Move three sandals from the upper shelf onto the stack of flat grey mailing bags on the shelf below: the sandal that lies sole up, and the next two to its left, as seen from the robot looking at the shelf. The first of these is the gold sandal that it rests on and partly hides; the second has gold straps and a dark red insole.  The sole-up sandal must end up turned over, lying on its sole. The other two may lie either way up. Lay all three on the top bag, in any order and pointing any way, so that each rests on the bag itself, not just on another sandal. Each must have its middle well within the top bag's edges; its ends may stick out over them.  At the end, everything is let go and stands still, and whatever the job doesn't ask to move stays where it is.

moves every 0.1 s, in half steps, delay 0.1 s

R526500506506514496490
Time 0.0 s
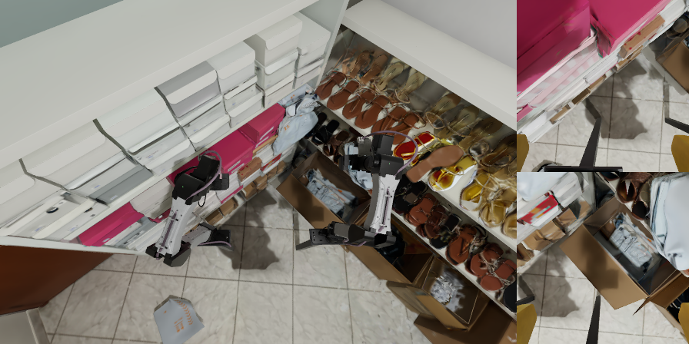C566 R603700349499588548600501501094 L450697329497588547600501504094

R549500511513528493490
R569498511517540491495
R578494503517546491500
R580490502519550491500
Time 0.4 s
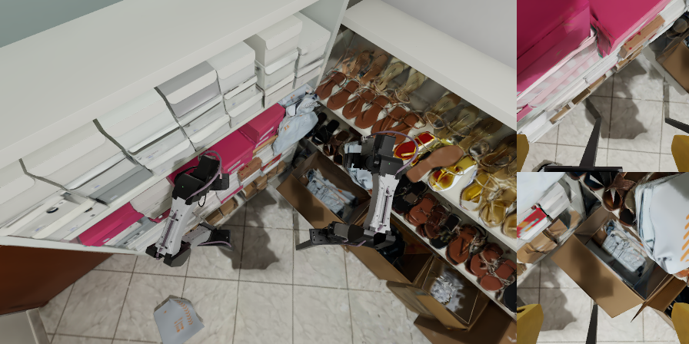C566 R610701352507585552600498490084 L450697329497588547600501504094

R580490502519550491500
R580492502519552491500
R582492502519552491500
R582490500521552489500
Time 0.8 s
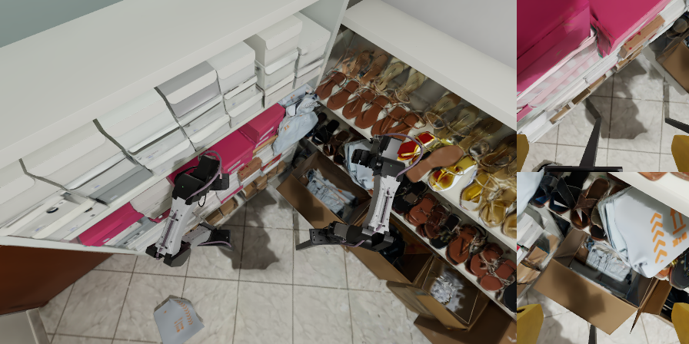C566 R622701355524579557594495468084 L450697329497588547600501504094

R582490498521554489500
R582492496521554491500
R584490496521554491500
R584492498519554491500
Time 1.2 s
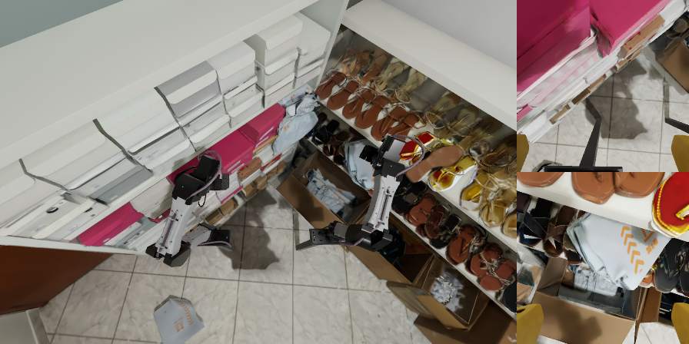C566 R634701358542570557584495446084 L450697329497588547600501504094

R584498500517554491500
R562506498510540495500
R559506494510538495500
R554500496512536495500
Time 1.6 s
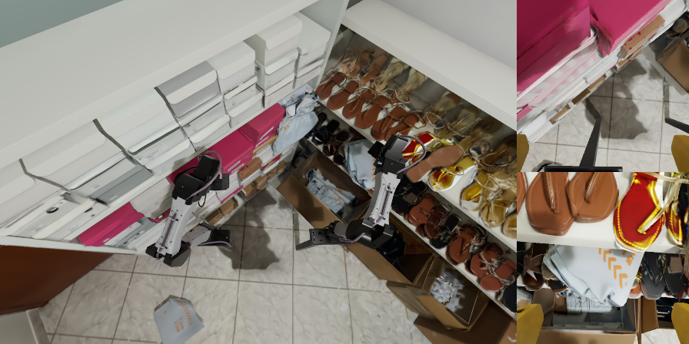C566 R644701360557564553570496429084 L450697329497588547600501504094

R556498498512536495500
R540502495508528497500
R536500495508526497500
R534496494508524497500
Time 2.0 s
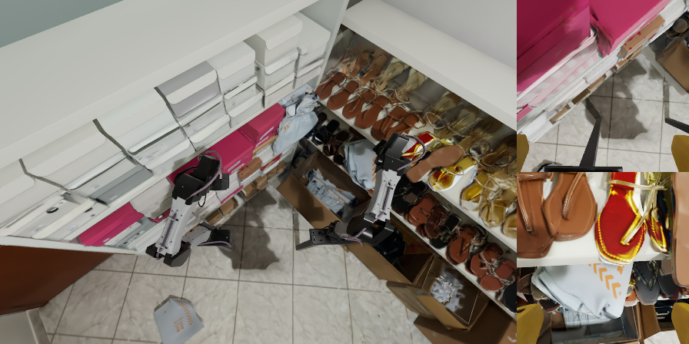C566 R650701361564560548561498421084 L450697329497588547600501504094

R534498494508522497500
R532498494508520497500
R530494494508520497500
R530498494506520498500
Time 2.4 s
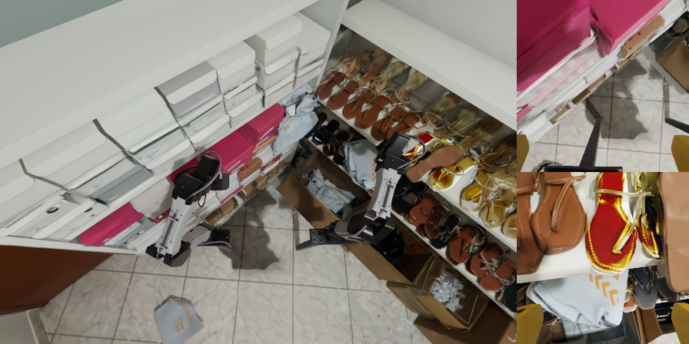C566 R654701361569557545555500416084 L450697329497588547600501504094

R530500496506520498500
R526492498508516497500
R520486495508514497500
R515486493506510496500
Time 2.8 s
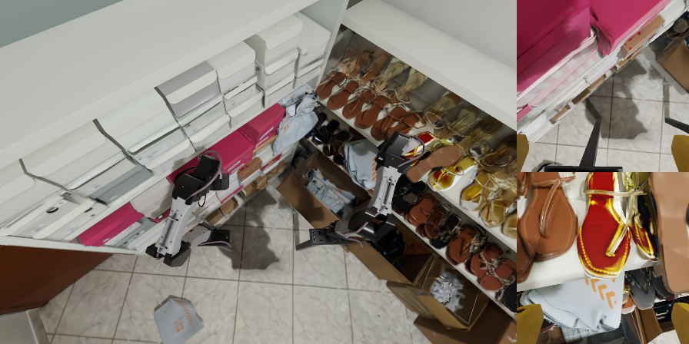C566 R656702362571557541550500413084 L450697329497588547600501504094

R512488495506510496500
R512488495506508498500
R512488495506508498500
R508490497504506498500
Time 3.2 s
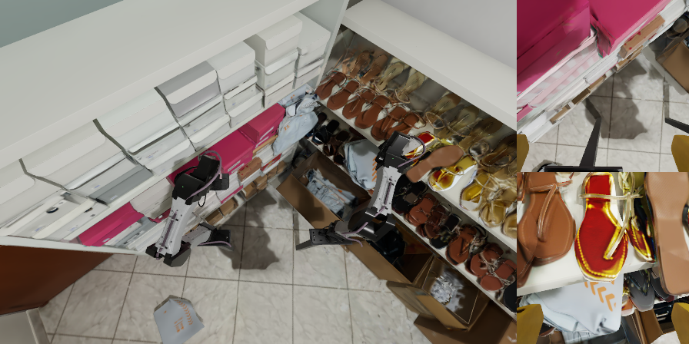C566 R657702361572556540548501412084 L450697329497588547600501504094

R506490498
R504492500
R502492502
R502492502
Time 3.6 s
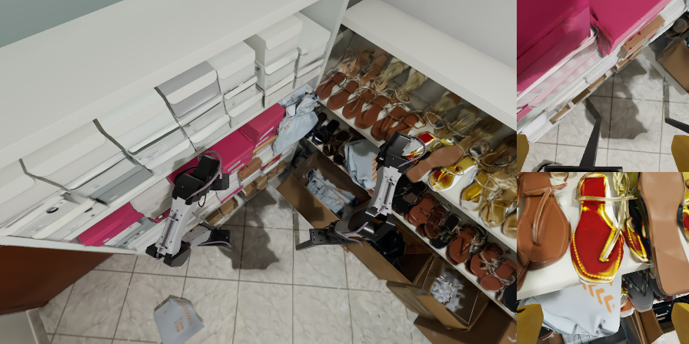C566 R658702361574555539546501411084 L450697329497588547600501504094

R500492502
R500492502
R500494500
hold
hold
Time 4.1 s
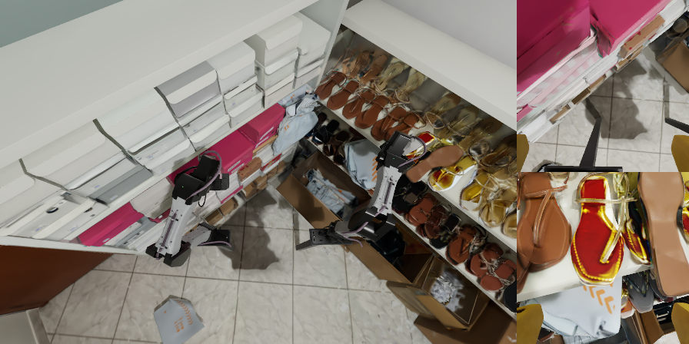C566 R658701361574555539546502411084 L450697329497588547600501504094

hold
R523504518
R548508535502498496500
R563520549
R540526535494494500500
R538524537496492500500
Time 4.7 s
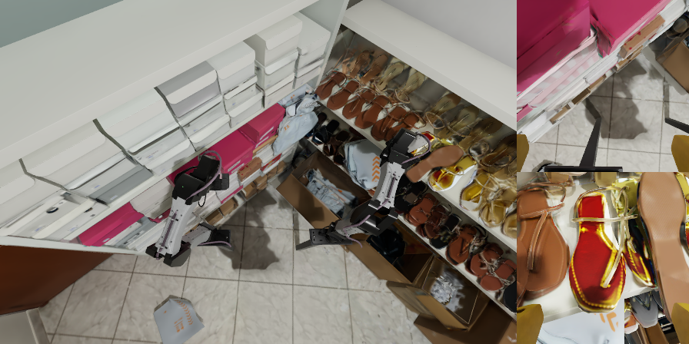C566 R667702366576552539544503410084 L450697329497588547600501504094

R545514543500492498500
R558518552500492498500
R537524539496492500500
R537528541494490500500
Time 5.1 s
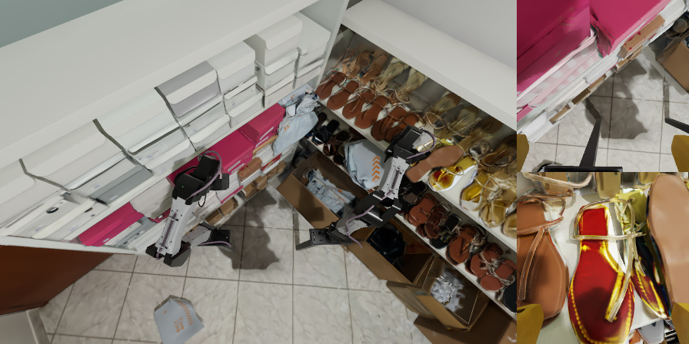C566 R676703372577549540544504410084 L450697329497588547600501504094

R545520545496490498500
R560522552498492498500
R540526537496492502500
R540532537496492502500
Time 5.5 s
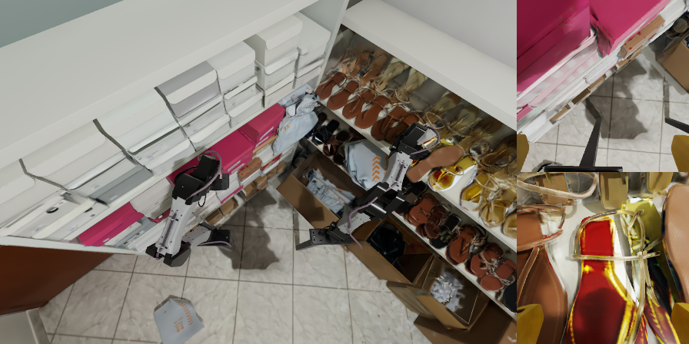C566 R685706378578548540544503410084 L450697329497588547600501504094

R541524539498492500500
R547524539498492500500
R530528528496492502500
R522526526496492502500
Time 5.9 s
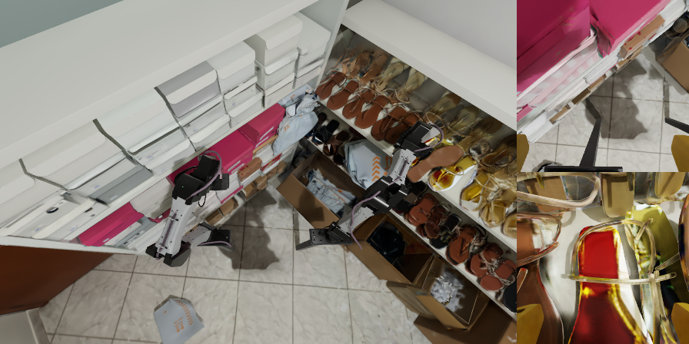C566 R693709383578548540545503411084 L450697329497588547600501504094

R520518525498492502500
R522516526498492502500
R521522521498494502500
R515524517496494502500
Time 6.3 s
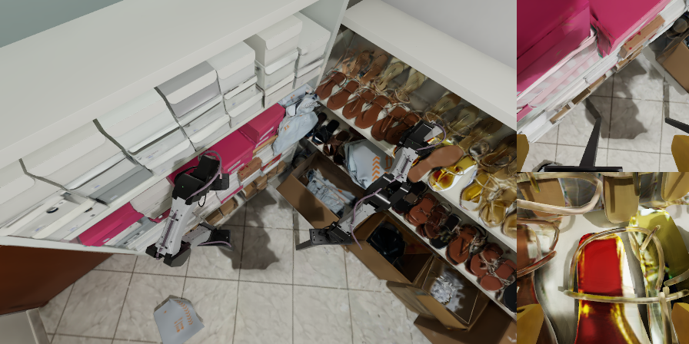C566 R697710386578547541545503411084 L450697329497588547600501504094

R513524517496494502500
R513518517496492502500
R513518517498494502500
R511518517498494502500
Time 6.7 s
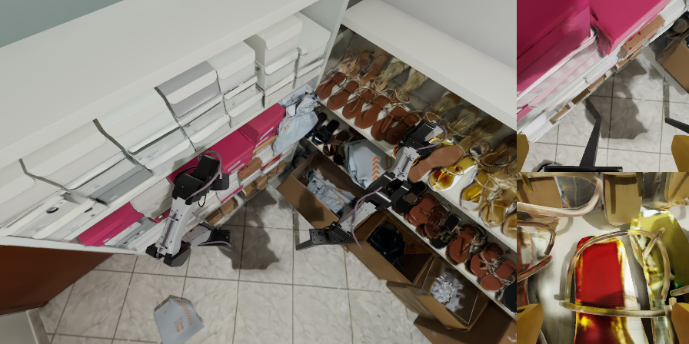C566 R700712387578547541545503411084 L450697329497588547600501504094

R505520514496494504500
R501518512496494504500
R499516508496494504500
R497518508496494504500
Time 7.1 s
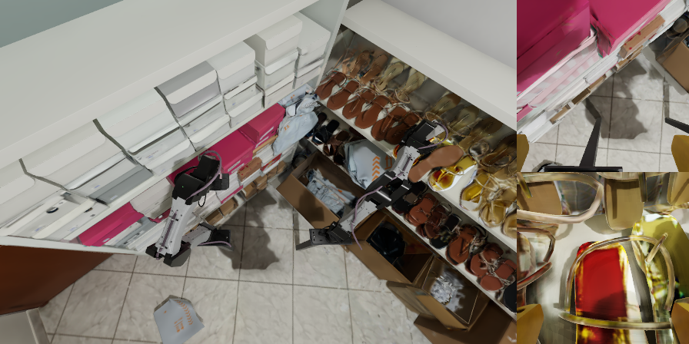C566 R701712389578547541545503411084 L450697329497588547600501504094

R497520508496494504500
R495520508496494504500
R496518506496494504500
R498514504496496502500
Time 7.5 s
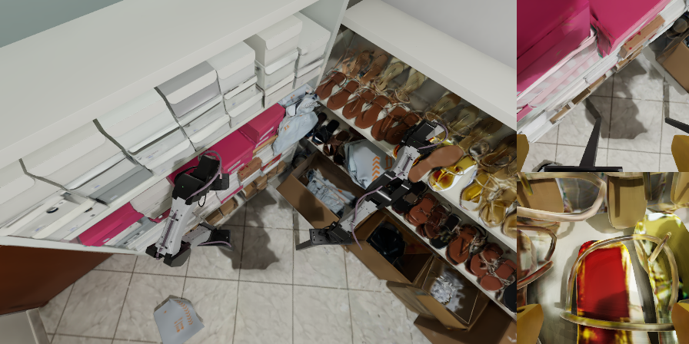C566 R701713389577548542546503411084 L450697329497588547600501504094

R498508502
R500506500
R500504498
hold
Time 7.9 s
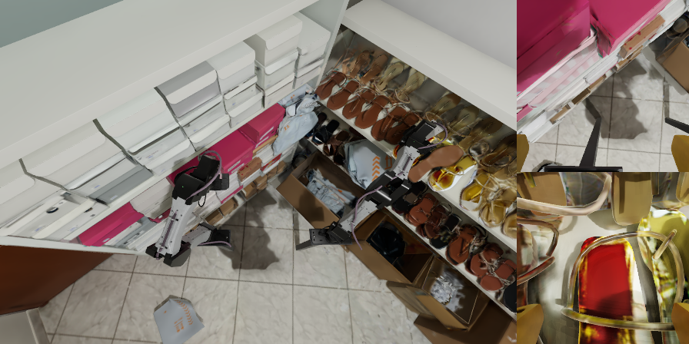C566 R701714390576548543548502412084 L450697329497588547600501504094

R500504498
hold
R500504498
R500504498
R500504498
hold
R498504500
R498504500
hold
R498504500
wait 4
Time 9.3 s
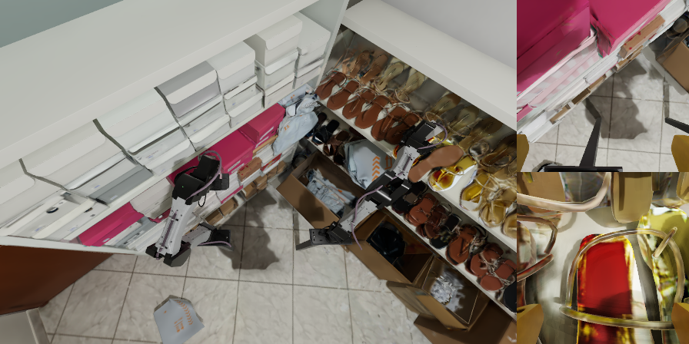C566 R701715389576549542548502412084 L450697329497588547600501504094

hold
R500504500
R500510498
R498512498
R498512496
R498506496
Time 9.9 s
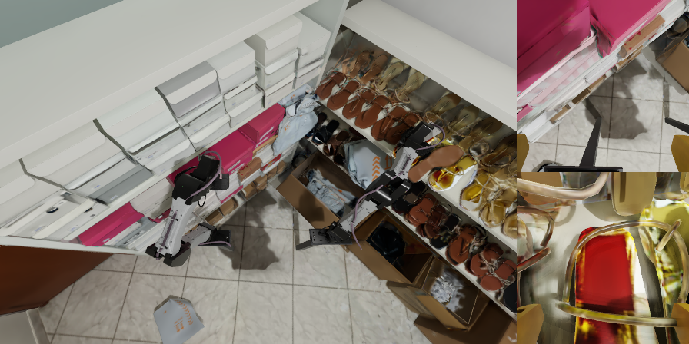C566 R701718389576549542548501412084 L450697329497588547600501504094

R498504496
R498500494
R498498494
R498496494
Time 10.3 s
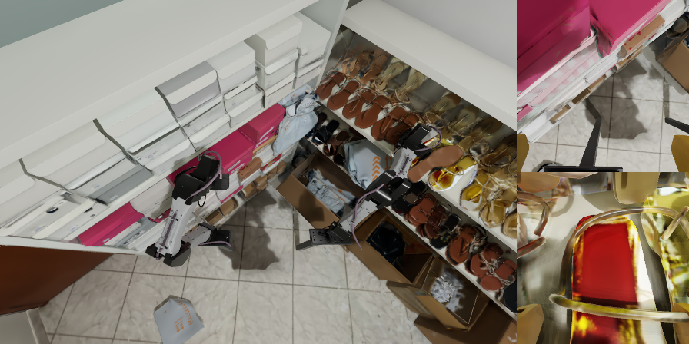C566 R701721390576549542548502412084 L450697329497588547600501504094

R497496492
R497496492
R497496492
R497496492
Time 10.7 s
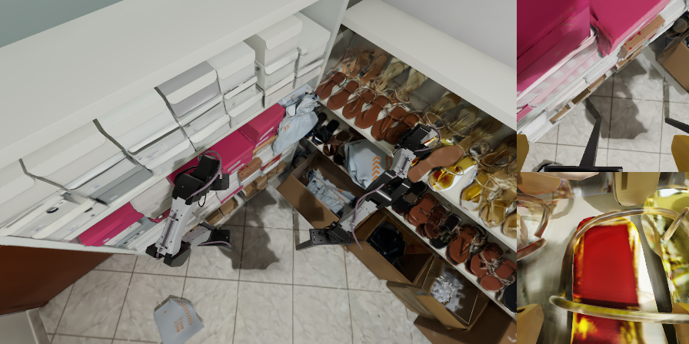C566 R701721390577548543548502412084 L450697329497588547600501504094

R497496492
R497494492
R498496494
R498494496
R498494496
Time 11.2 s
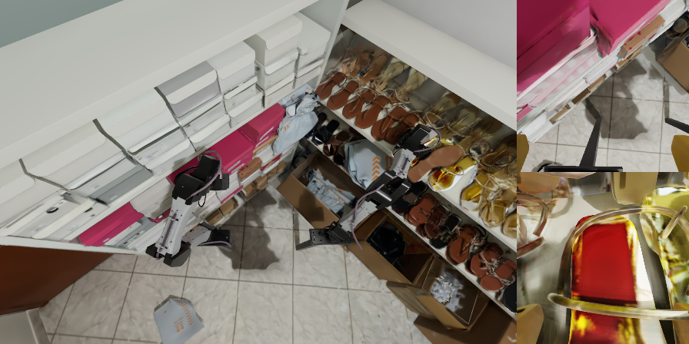C566 R701721389576548542547502412084 L450697329497588547600501504094

R500494496
R500494498
R500494500
R500494500
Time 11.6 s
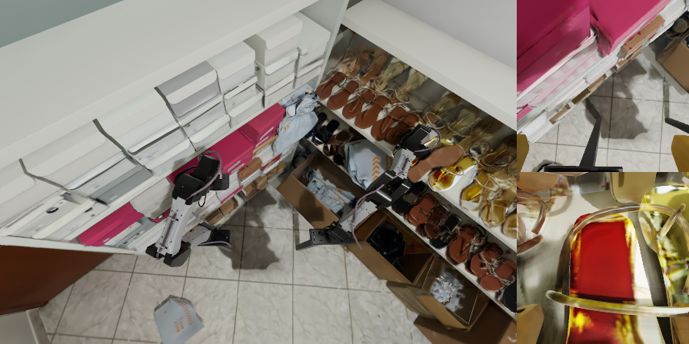C566 R701721389576549542547502412084 L450697329497588547600501504094

R500494500
R500494500
R500494500
R500494500
R500494500
R500496500
R500496500
R500496500
R502496502
R502496502
R502496502
R502496502
R500496502502500500460
R500496502502500500460
R500496502502500500460
R500496502502500500460
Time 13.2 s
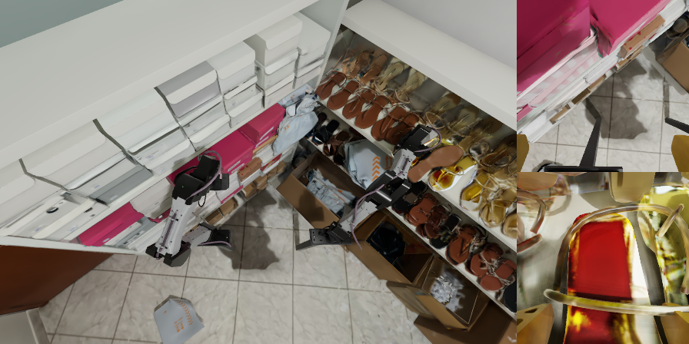C566 R701721388576549542547501412070 L450697329497588547600501504094

R500496502502500500460
R500496502
R500496502
R500496502
R500496502
R500496502
R500496502
R500496502
R500496502
R500496502
R500496502
R500496502
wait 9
R488468497
R476438492
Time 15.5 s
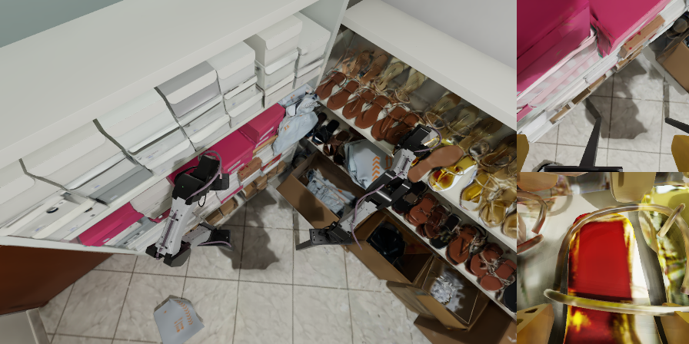C566 R700721388576550542548502412070 L450697329497588547600501504094

R455434479
R436434469504498494490
R422446462504498494490
R417478456
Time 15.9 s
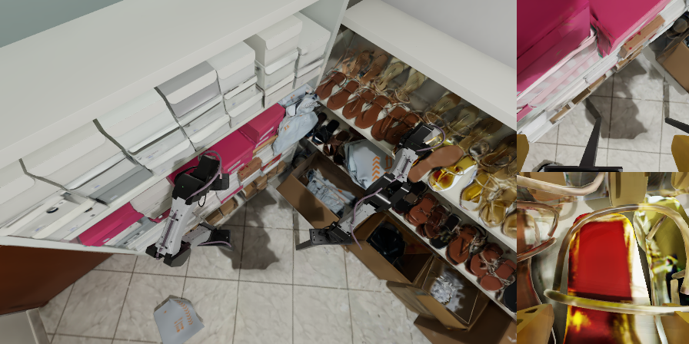C566 R694712385575550544549503413070 L450697329497588547600501504094

R419508454496500502490
R421526452494500504490
R444524466494502502490
R444518464
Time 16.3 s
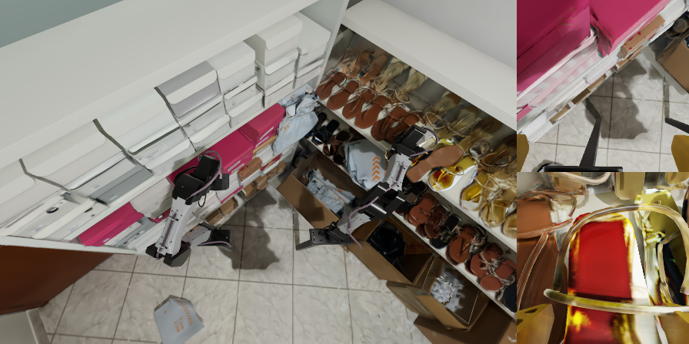C566 R681709379574550546551504414070 L450697329497588547600501504094

R437516459496502500490
R423518451
R445514462
R445514460496502500490
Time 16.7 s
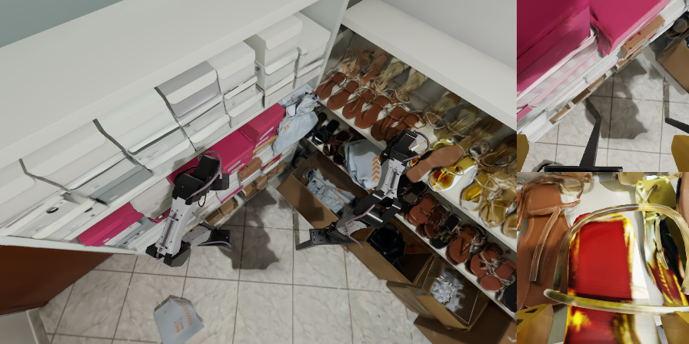C566 R671708374573549548553504415070 L450697329497588547600501504094

R439526456492502501490
R425532451490502501490
R447526462494502502490
R449524460494504500490
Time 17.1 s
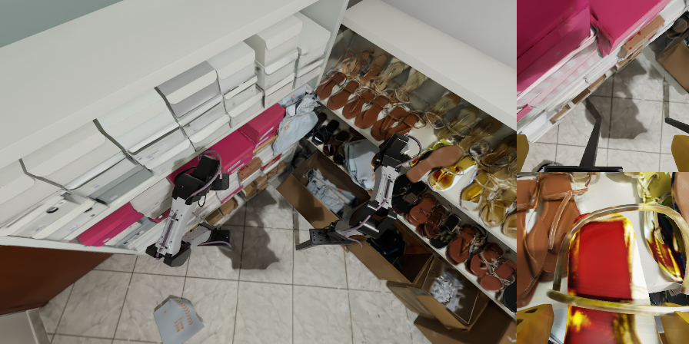C566 R660707369572549549555504416070 L450697329497588547600501504094

R443530454492504501490
R425534449490502501490
R449528462494504500490
R452538469494506500490
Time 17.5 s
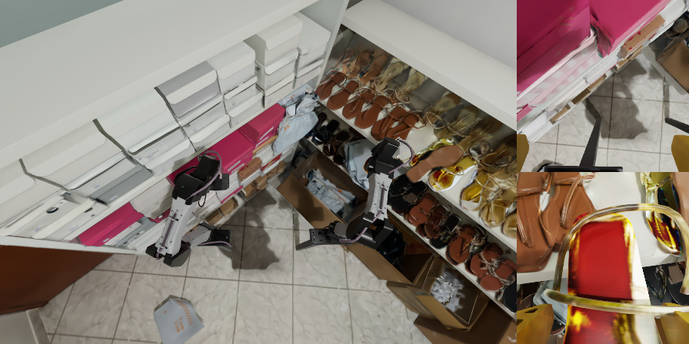C566 R650707363570550551557505418070 L450697329497588547600501504094

R446556472492508499490
R432570473488506501490
R445580488490508499490
R464588503494512498490
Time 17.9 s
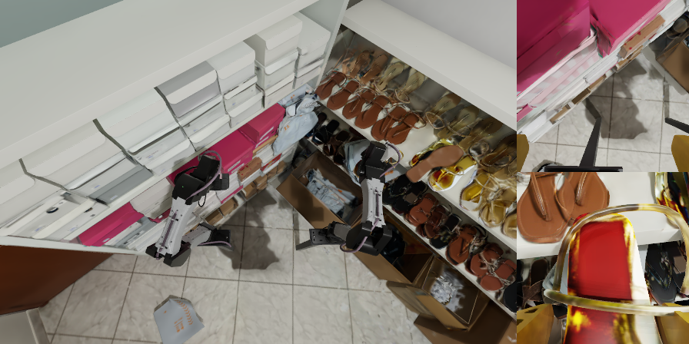C566 R639711361569551552558505419070 L450697329497588547600501504094

R475600514494514496490
R487584507490514497490
R493594510486514497490
R495594518488514495490
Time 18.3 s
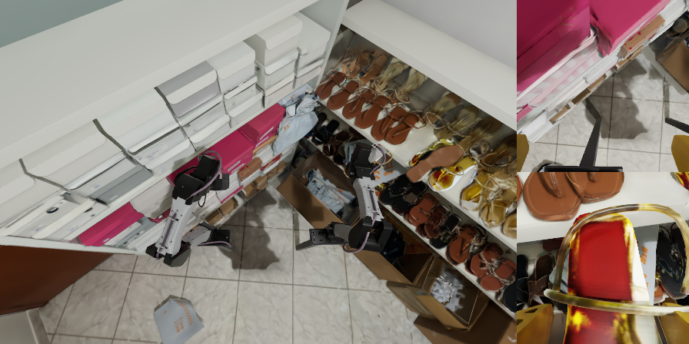C566 R633719365570549552556507418070 L450697329497588547600501504094

R488610525486512495490
R491598509484510495490
R491594507486510495490
R491592511490512493490
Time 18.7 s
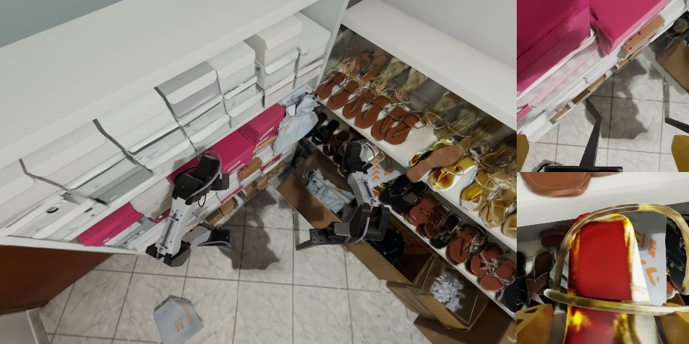C566 R631729371571550550554507416070 L450697329497588547600501504094

R487608519488512493490
R490598503484510495490
R492596501484510495490
R491592507488510493490
